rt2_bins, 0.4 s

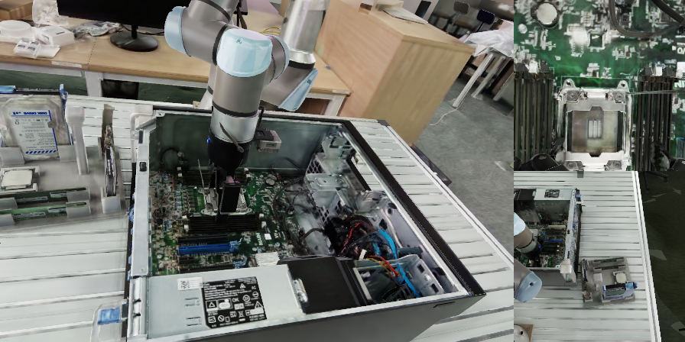R 350 -76 29, 9 -1 -100, 100 -1 9, 87. Camera 763 -214 491, -70 34 -63, 25 94 23

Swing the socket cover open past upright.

0 128 129 137 128 128 128 1
